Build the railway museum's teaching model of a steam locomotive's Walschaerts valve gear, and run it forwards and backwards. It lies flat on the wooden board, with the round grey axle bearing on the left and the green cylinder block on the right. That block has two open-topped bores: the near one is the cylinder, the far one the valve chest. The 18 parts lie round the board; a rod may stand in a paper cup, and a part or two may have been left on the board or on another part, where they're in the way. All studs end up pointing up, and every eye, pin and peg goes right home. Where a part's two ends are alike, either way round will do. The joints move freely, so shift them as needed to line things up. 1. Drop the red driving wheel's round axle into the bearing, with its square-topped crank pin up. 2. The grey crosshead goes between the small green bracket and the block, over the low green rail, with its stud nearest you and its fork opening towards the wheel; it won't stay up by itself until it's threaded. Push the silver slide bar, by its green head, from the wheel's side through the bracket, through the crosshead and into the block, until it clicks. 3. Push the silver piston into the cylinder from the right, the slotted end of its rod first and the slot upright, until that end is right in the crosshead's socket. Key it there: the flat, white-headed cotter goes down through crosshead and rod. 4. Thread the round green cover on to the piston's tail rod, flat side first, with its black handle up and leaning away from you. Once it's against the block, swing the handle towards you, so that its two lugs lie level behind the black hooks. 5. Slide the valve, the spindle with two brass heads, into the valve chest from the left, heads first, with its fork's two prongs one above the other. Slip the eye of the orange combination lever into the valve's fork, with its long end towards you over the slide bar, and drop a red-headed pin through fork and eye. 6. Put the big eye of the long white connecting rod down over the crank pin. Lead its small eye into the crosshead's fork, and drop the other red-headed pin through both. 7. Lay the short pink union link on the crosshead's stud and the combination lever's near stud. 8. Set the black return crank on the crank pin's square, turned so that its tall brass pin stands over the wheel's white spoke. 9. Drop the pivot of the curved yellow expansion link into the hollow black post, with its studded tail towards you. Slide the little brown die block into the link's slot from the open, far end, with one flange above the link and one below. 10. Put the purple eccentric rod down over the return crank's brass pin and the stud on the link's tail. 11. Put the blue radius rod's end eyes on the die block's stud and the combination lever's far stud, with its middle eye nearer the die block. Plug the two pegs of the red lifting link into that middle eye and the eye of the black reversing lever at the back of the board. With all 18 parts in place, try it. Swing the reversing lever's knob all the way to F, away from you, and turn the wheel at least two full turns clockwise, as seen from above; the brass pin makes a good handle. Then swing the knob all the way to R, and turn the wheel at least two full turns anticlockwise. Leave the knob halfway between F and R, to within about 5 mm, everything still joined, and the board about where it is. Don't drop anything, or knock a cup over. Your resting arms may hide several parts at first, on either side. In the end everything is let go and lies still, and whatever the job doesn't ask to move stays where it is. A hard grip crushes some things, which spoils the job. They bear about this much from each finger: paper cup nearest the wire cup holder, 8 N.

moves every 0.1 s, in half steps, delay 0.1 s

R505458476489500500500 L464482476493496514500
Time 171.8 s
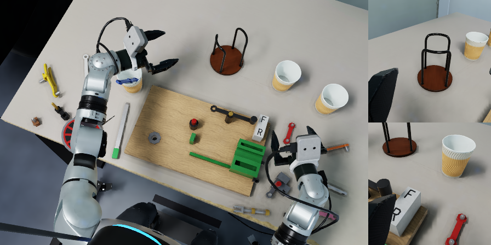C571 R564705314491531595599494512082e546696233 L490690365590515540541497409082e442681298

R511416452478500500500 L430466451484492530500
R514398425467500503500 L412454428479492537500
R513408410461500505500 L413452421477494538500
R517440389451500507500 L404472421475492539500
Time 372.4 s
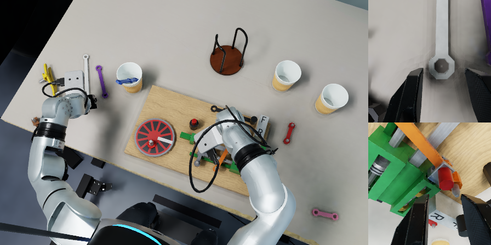C571 R536712311520598508468498595026e538655264 L425737347494587549599499514035e422687285

R562498477499514498500 L499508503501500502494
R571512473498516496500
R551512481498510496500
R550512475500510496500 L503502501500500500468
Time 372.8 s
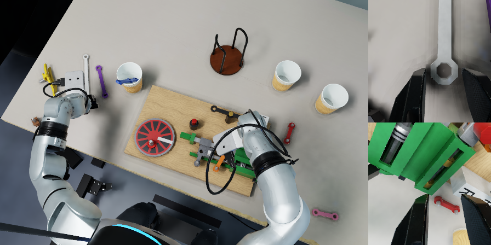C571 R546713307522597506477500597026e543654260 L425738348494587549599499514031e422687286

R555514466500514496500 L503502501500500500468
R564518456500516496500 L500502500501500502477
R543514469499510498500 L502502499500500500477
R544512466501512497500 L502502499500500500477
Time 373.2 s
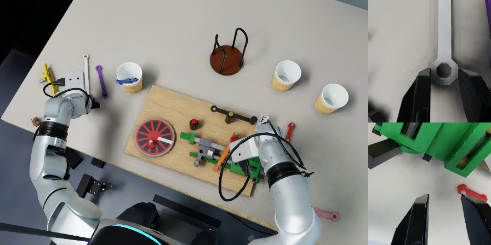C571 R557716300525597504486500599026e548654254 L425738348494586550599499514023e422688286

R551514461500514496500
R560518451500516496500
R542514465498510496500
R544514464498512496500
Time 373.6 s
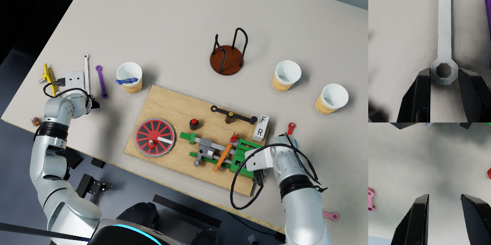C571 R567718293527596501496500600026e551655249 L425738348493586550599499514023e422688286

R550516460500514496500
R563518452500518496500e520518464
R544512466500512496500e515516474
R540508466501510497500
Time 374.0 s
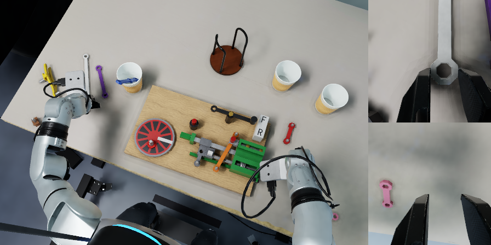C571 R576721285530595498505501600026e554657244 L425738348493586550599499514023e422688286

R542506461503512497500
R548514448501516497500
R537514459500510496500
R527512461499508498500
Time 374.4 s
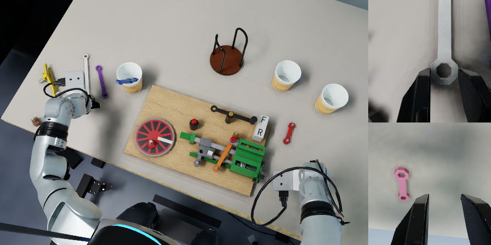C571 R583723278531595497513499599026e556658240 L425738348493586550599500514023e422688286

R521510463499508498500
R517510463499508498500
R511510469
R511508474499504498500
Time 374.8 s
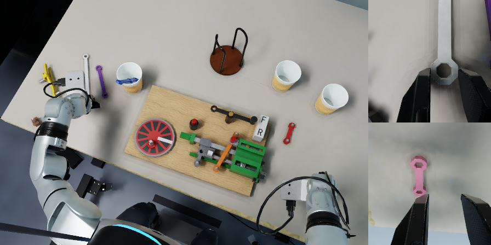C571 R587724271533594495518499598026e556658236 L425738348493586550599500514023e422688286

R508508477498504501500
R507508480
R506508482500504500500
R506506482
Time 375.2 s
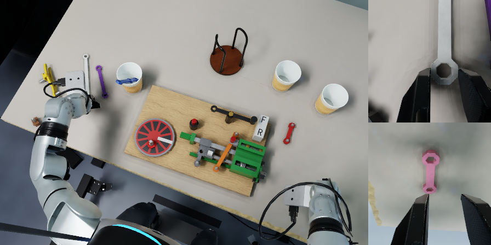C571 R589725269533594495520499598026e557658234 L425738348493586550599500514023e422688286

R506506482499504498500
R505506485
R501506491
R500504494
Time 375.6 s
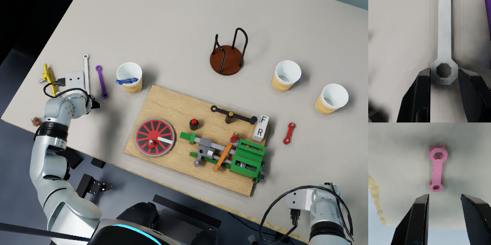C571 R589725267534594494522498598026e557658233 L425738348493586550599500514023e422688286

R498504496
R498504496
R498504496
R498502496
hold
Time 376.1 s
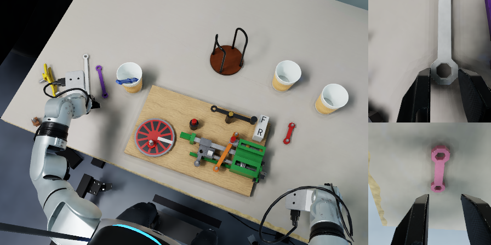C571 R589726266534594494522499598026e557658233 L425738348493586550599500514023e422688286

hold
hold
hold
L502480499500502500490
L503460501
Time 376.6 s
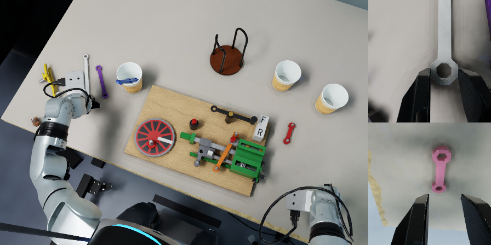C571 R589726266533594494522499598026e557658233 L426737347493587549599500513023e421686286

L517422493501520497490
L527388491506534498490
L541366485506548498490
L549364477503554497490
